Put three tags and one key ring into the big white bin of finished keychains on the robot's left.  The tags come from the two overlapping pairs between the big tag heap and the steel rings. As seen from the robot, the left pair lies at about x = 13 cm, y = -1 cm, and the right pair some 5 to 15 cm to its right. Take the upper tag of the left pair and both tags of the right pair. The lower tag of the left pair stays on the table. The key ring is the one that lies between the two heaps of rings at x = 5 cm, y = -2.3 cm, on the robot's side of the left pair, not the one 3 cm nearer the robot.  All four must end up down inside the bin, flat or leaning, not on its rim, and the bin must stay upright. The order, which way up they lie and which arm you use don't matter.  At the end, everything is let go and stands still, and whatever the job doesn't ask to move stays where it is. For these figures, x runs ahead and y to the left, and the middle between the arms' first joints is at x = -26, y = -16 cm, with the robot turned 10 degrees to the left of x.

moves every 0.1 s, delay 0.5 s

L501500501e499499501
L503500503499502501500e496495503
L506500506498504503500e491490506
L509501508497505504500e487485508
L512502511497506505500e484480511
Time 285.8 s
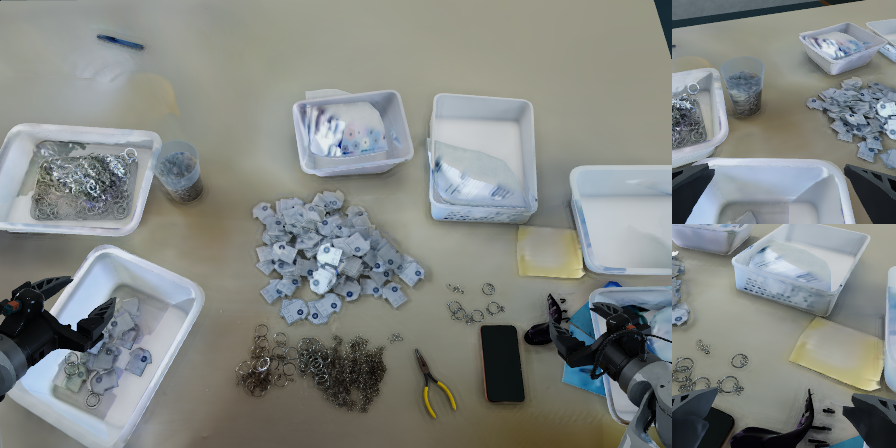C565 R606763328472559576593499536079e584747216 L406730328535557574591498458079e397722208

L516504513496507507500e482476515
L519506513494509508500e480472520
L523508514493510508500e480468525
L525511515493511508500e481465529
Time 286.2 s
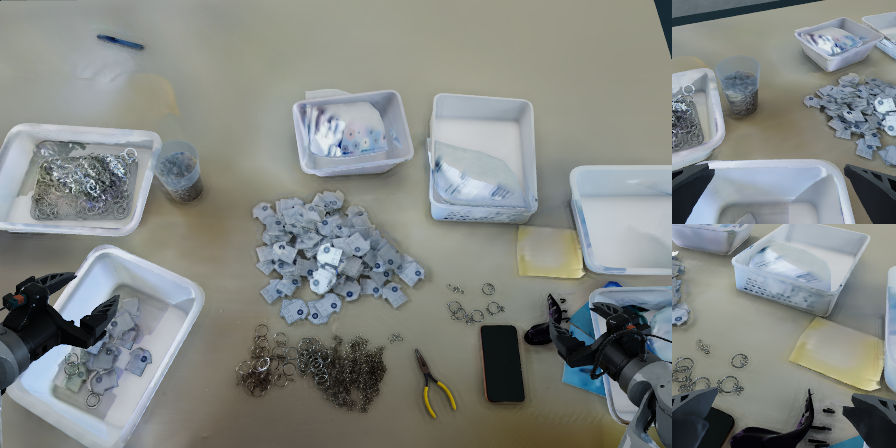C565 R606763328472559576593499536079e584747216 L408730330536559572589500455079e394719210

L529515514493512509500e483463534
L532519513492512510500e487462539
L535523510491513511500e491461544
L537526508491514511500e496462548
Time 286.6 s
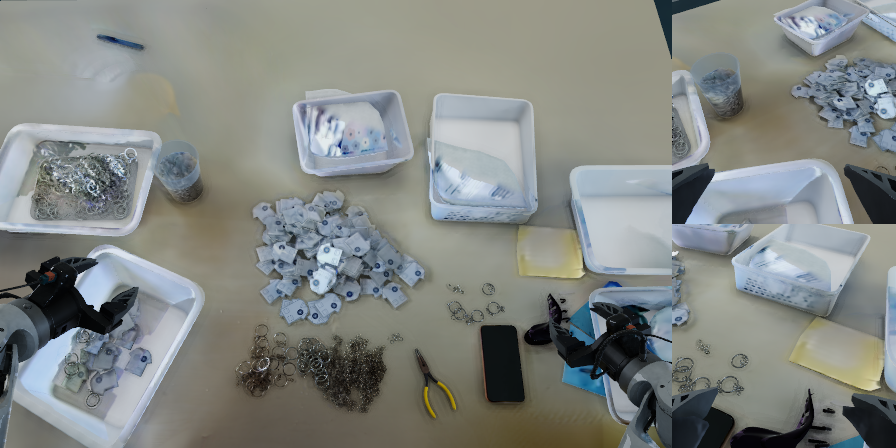C565 R606763328472559576593499536079e584747216 L415731335538567564583506445079e387709218

L539529506490514511500e501464552
L540531502490514511500e507466554
L537533499491513511500e513468553
L537535496492513511500e519472553
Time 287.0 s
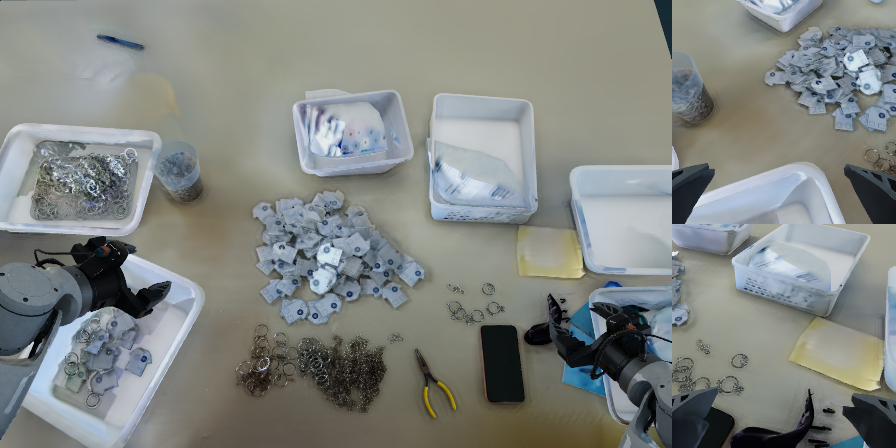C565 R606763328472559576593499536079e584747216 L428737341537578550571510431079e381694233

L536538491491514511500e524476554
L536538488491514511500e529481552
L533537486492512511500e533486549
L531536483493512510500e535489545
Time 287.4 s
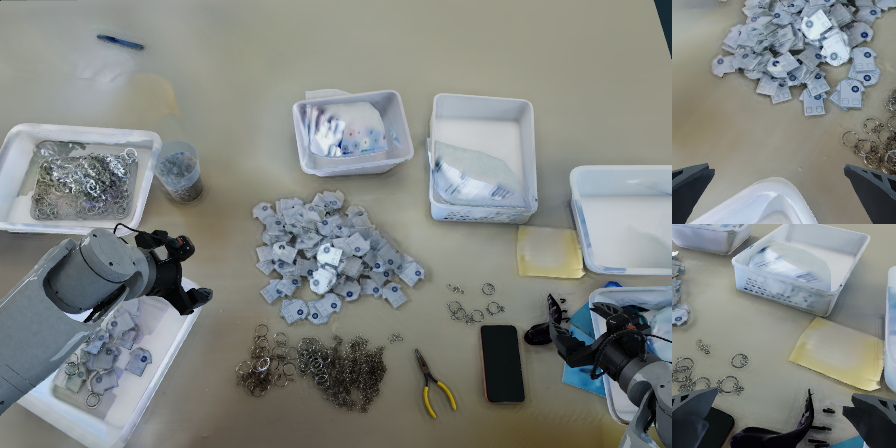C565 R606763328472559576593499536079e584747216 L445749342532589532554510416079e383679254

L528535481494512510500e537493540
L525533481495511509500e538496536
L523531481495510508500e537498531
L519527482496510507500e535501526
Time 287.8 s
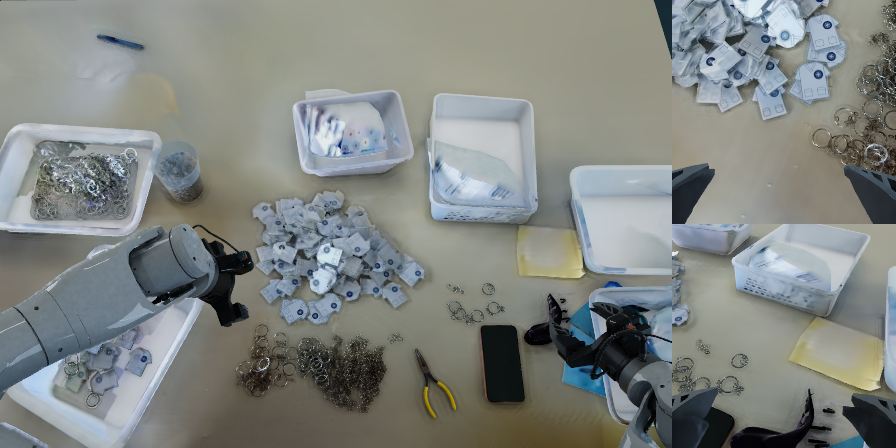C565 R606763328472559576593499536079e584747216 L460763338522596516535507407079e394670276

L516523483497509506500e531502521
L513520485497507505500e528502517
L511516488498505504500e523503513
L507511492499504503500e516503509
